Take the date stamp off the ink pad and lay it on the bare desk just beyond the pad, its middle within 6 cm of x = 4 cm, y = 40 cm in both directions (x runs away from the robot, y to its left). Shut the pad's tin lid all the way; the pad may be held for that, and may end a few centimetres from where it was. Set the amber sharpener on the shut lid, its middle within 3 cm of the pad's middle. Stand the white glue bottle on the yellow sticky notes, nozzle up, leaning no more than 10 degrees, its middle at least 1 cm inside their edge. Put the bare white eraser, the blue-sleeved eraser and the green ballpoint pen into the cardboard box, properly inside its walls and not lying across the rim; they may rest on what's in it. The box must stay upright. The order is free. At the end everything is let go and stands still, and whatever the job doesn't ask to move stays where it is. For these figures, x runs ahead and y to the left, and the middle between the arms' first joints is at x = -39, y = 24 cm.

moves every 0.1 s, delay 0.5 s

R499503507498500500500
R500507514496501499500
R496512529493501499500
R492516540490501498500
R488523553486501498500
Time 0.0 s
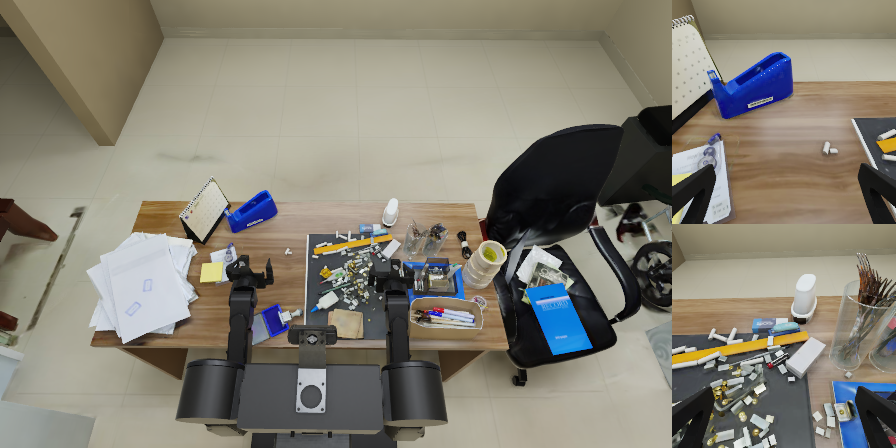C557 R547780394498537593600503501099e558790277 L434776395501534594600499499099e422790279

R487528560483501498500
R486533565481501498500
R486535566480502498500
R486536562480502498500
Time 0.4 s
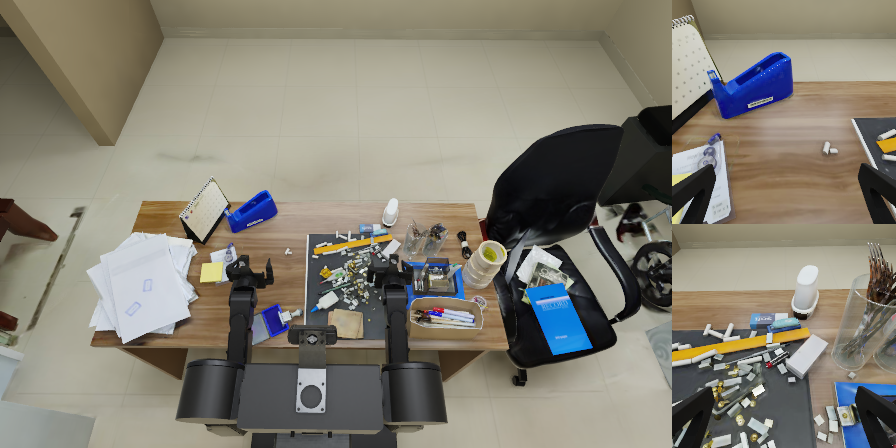C557 R546783399499543590600502500099e557790285 L434776395501534594600499499099e422790279

R486535558481501498500
R490531546484501497500
R493528536485501497500
R495522522489500498500e499470536
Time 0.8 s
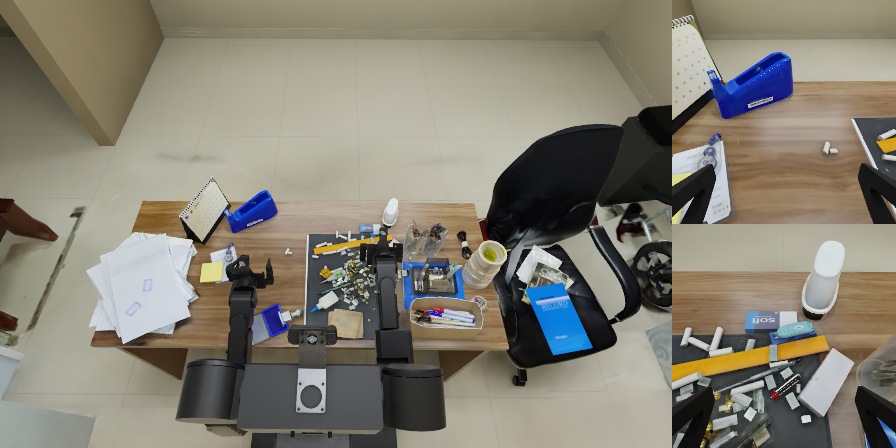C557 R542790419501559581600500499099e554787307 L434776395501534594600499499099e422790279

R496516514492500499500e501476526
R500510506496500499500
R504506502
R503501501
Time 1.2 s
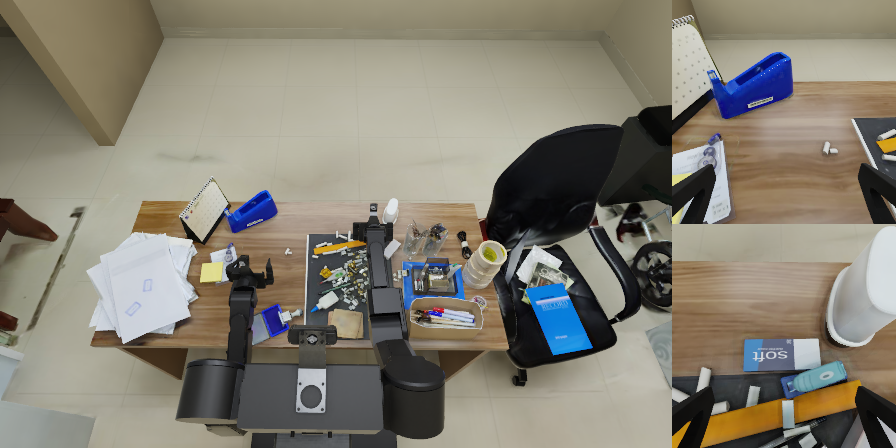C557 R537801443504577564600497497099e549773335 L434776395501534594600499499099e422790279

R503499501
R503499501
R502499501
R501499501
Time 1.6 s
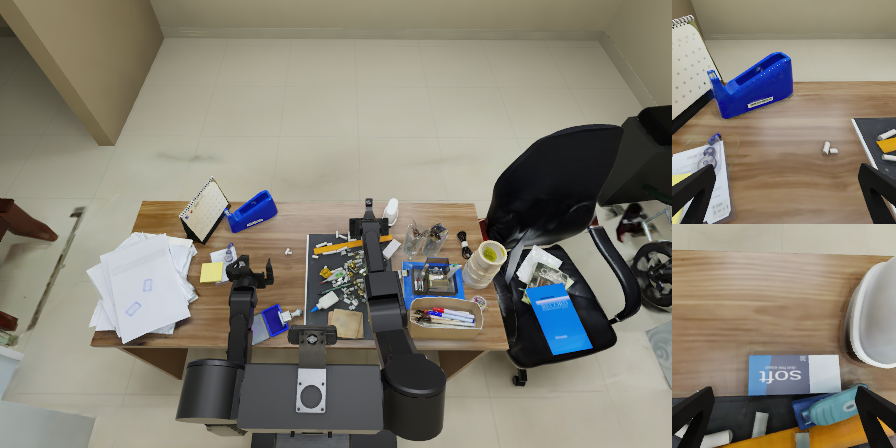C557 R534806448505582558600495499099e548765344 L434776395501534594600499499099e422790279

R501499501
hold
hold
hold
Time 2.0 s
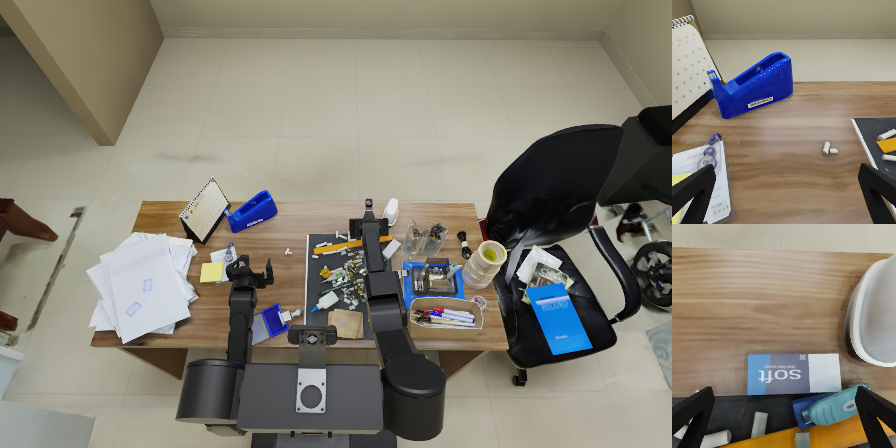C557 R534806448505582557600495498099e548765344 L434776395501534594600499499099e422790279

hold
R502504504
R504507507499500500500
R506514509
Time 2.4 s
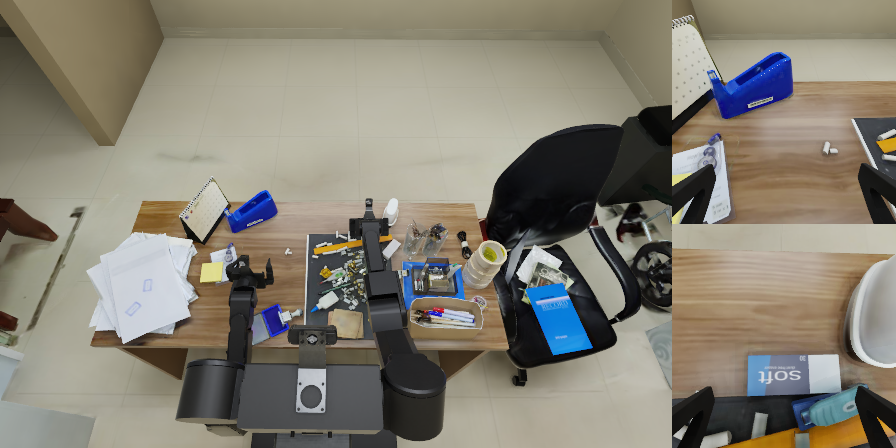C557 R534806448505582557600495498099e548764345 L434776395501534594600499499099e422790279

R508518511498499500500
R507522508496499500500
R508522505496501500500
R506518502497501500500
R503516499497501501500
R500511498
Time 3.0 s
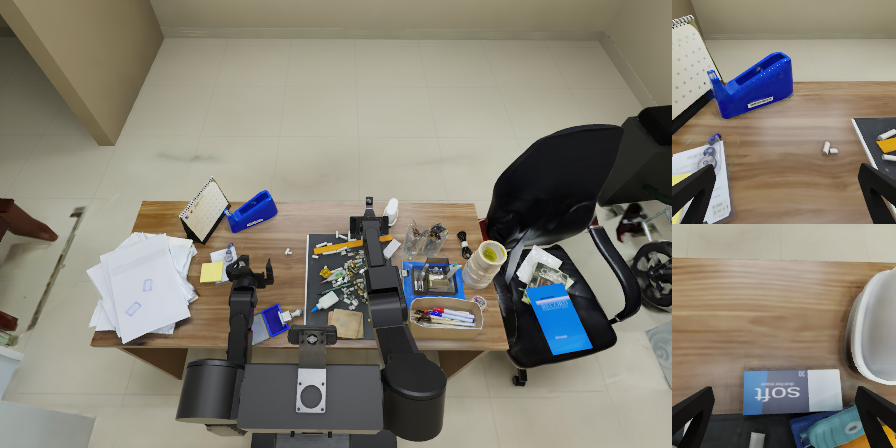C557 R535808452505581559600495499099e548760348 L434776395501534594600499499099e422790279

R499507497
R499503498
R499502498
R498502498500500501471
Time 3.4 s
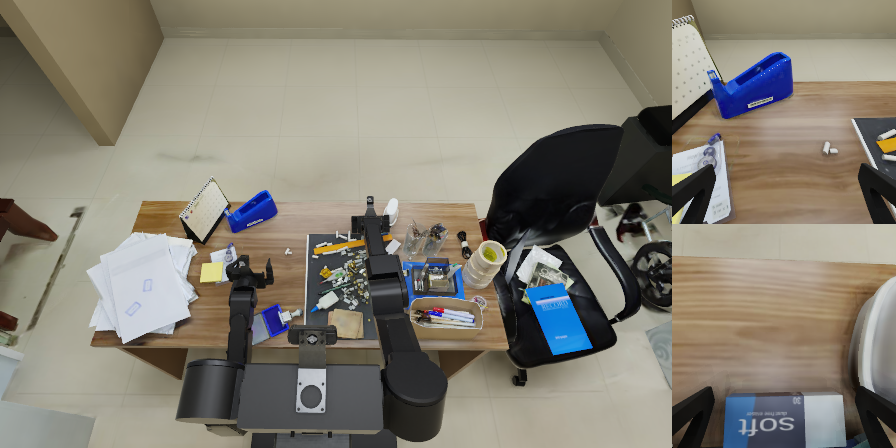C557 R537813456505582558600494499099e549752355 L434776395501534594600499499099e422790279

R498502499500500501471
R499500500500500500482e500499501
R500502499499500500487
R499502499500499499487
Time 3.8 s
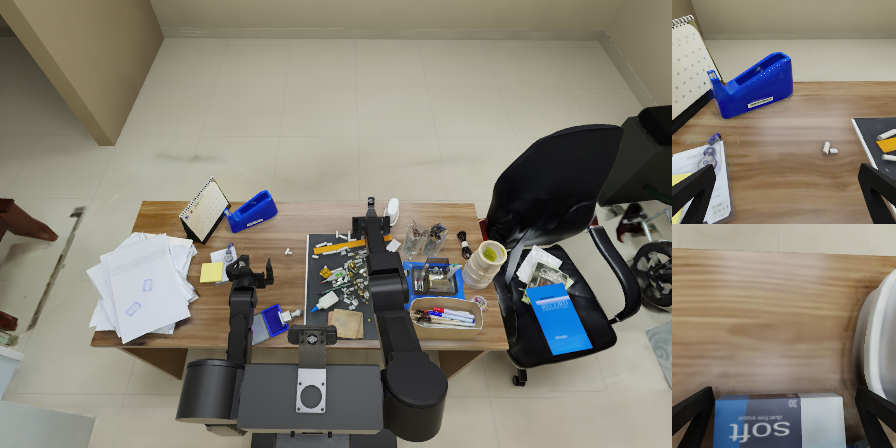C557 R538815456506582556600494499099e549749357 L434776395501534594600499499099e422790279

R500503498499500500487
R498495500
R494486503
R490474507
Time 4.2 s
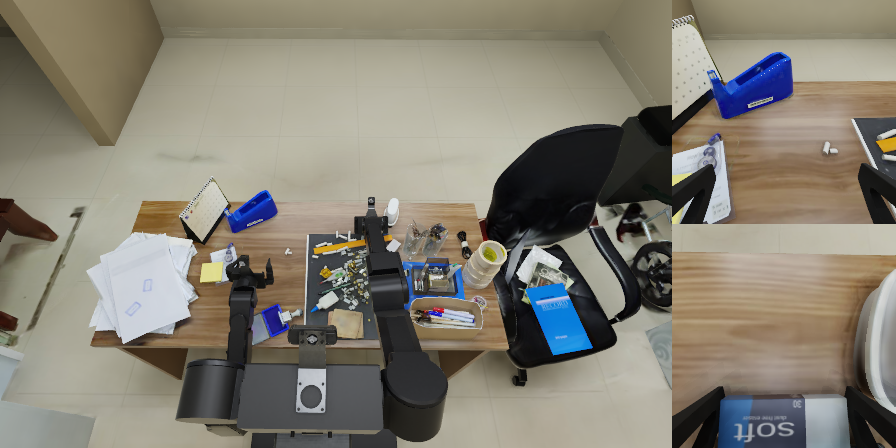C557 R537815456505582557600496498083e549749357 L434776395501534594600499499099e422790279

R487467509
R485471509503499500490
R485478508504498500490
R491488504
